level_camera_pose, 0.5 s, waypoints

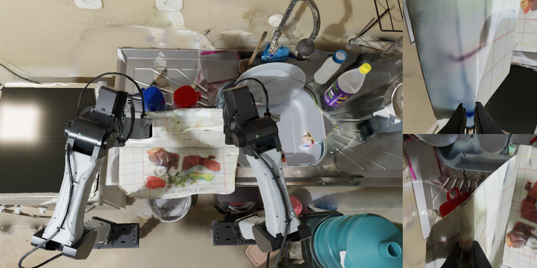R 146 835 303, 0 89 45, 2 45 -89, 9. L -172 837 291, -4 89 45, 1 45 -89, 9. Camera 1148, 7 95 30, 100 -7 0
R537709326500589545502545411009 L457709323496589545501545411009

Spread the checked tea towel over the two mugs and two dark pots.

R535699348498582557503557418000 L457700346497582557501557418000
